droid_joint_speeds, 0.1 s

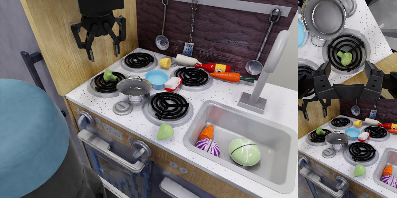R joints -171 -100 137 -127 -90 131, 315 185 106, -1 0 -100, -85 53 0, 58. Camera -17 -189 356, 63 43 -65, 56 -83 -1

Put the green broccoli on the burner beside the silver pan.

[0.00, -0.02, -0.02, 0.05, 0.00, 0.00, 0.31]
